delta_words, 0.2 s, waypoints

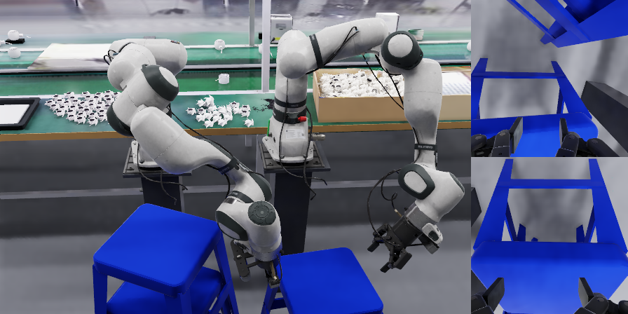R 445 1068 1048, -57 81 -11, 19 0 -98, 89. L 105 1065 982, 11 95 29, -25 -25 93, 48. Camera 891, 0 54 84, 100 0 0

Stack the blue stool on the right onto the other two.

R right 3 down 43 near 5 tipright 1 open 1 L right 11 down 41 near 2 tipaway 6 tipright 4 close 41
